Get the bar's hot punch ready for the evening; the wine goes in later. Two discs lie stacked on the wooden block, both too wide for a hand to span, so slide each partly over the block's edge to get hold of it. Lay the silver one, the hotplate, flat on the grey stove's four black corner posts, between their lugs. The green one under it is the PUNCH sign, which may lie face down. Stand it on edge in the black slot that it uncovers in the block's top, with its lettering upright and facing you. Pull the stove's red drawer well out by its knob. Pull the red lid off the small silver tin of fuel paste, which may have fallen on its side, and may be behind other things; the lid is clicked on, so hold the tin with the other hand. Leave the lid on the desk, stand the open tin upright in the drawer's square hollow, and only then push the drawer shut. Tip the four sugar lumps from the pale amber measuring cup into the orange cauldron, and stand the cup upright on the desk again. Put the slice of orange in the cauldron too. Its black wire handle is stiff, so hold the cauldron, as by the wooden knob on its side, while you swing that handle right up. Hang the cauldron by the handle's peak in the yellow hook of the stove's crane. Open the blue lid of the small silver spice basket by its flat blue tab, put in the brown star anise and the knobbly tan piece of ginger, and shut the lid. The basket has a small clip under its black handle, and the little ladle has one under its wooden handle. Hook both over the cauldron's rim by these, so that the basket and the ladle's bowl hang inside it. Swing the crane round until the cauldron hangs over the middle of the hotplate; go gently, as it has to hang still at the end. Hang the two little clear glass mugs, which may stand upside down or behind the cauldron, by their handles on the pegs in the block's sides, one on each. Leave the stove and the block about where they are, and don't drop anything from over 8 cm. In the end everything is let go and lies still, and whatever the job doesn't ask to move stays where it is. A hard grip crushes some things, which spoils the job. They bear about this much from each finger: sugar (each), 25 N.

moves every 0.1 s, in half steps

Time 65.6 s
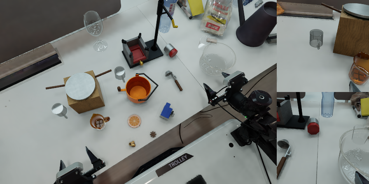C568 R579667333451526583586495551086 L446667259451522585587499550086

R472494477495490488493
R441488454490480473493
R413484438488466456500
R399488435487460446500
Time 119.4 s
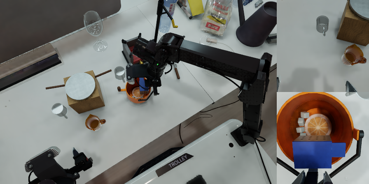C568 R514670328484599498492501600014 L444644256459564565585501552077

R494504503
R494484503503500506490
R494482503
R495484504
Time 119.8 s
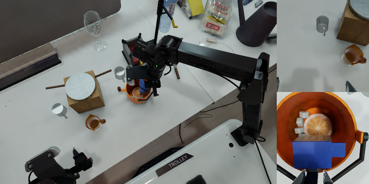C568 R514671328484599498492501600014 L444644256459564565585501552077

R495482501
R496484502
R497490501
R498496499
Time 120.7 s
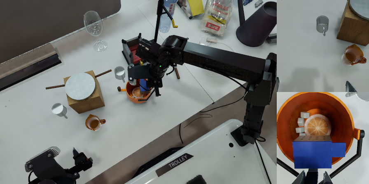C568 R514669328480598500491498600014 L444644256459564565585501552077

R502504504
R501514503
R503522502
R502528501
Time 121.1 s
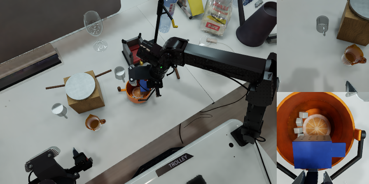C568 R514671328479598501490497599014 L444644256459564565585501552077

R501528503
R499518502
R501512503
R502508501
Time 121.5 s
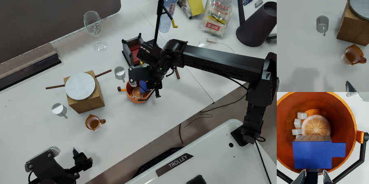C568 R514673328478598501490497599014 L444644256459564565585501552077

R502508501
R502508501
R502508501
R502508501
R502506501
R502504501
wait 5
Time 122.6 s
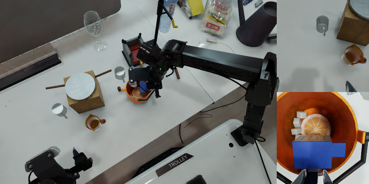C568 R514674328479598501490497599014 L444644256459564565585501552077

R500500500500500500514
R500500500500500500514
R500500500500500500510
hold
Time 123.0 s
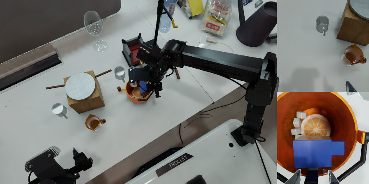C568 R514674329479598501490497599026 L444644256459564565585501552077

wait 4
R507476500
R513454498
R533450510503528502506
R551456523509554505506
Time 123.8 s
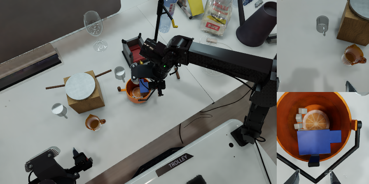C568 R518668329479598503499496600030 L444644256459564565585501552077

R567490536512578507500
R572516544515590511500
R570532547516594516500
R567534548518596522500
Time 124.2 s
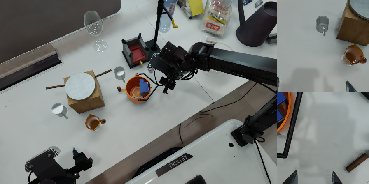C568 R534672335482596523551489585032 L444644256459564565585501552077

R565536551517596526500
R565538551518594529500
R556534546520584530500
R549528542520574530500
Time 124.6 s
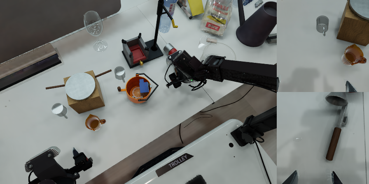C568 R547682342487590541589493544032 L444644256459564565585501552077

R534516533516556525500
R523506527512544519500
R511498518509524512500
R503494511506512506500
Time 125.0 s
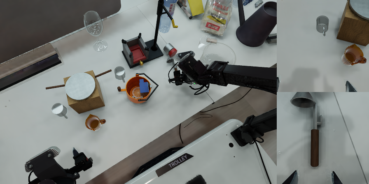C568 R551684345489587548597500523032 L444644256459564565585501552077

R499492509505506503500
R500494507503504502500
R499492506
R499494506
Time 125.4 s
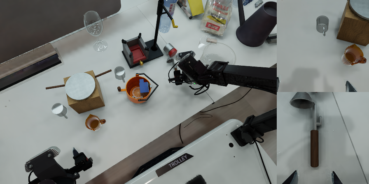C568 R551684345489586549598500522032 L444644256459564565585501552077

R499494506
R500494504
R499496502
hold
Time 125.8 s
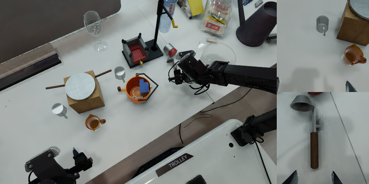C568 R551683346489586550598500521032 L444644256459564565585501552077

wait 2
R495524516
R492548530
R492554530
R491546520
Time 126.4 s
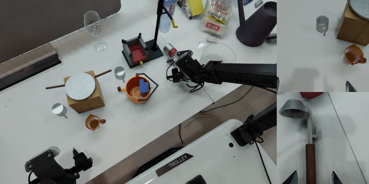C568 R550690351490585551598500519032 L444644256459564565585501552077

R493526508
R497514498
R497508494497496501468
R498508492497498501468
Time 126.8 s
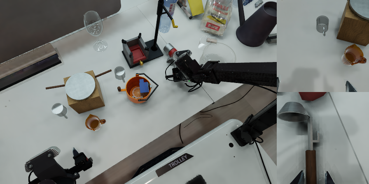C568 R550692352489585552598501519014 L444644256459564565585501552077

R500510493498498499483
R500510493498498499490
R500508493497498498490
R500508493496498500490
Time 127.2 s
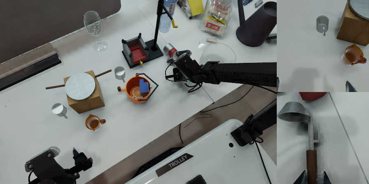C568 R550692353489585552598501519011 L444644256459564565585501552077

R500508493
R500506493
R501506494
R501506494
R500506496
R500506496
R500506496
R500506496
R500506496
R500506496
R501506494
R500506496
R500506496
R489476487498498499490
R477448480498496499490
R457418478507472476490
R447398488520450458490
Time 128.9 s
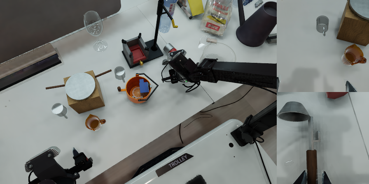C568 R543683347489587549594493533011 L444644256459564565585501552077

R444400489526434443490
R450412487526430434490
R450418487526430432490
R449418489526430432490
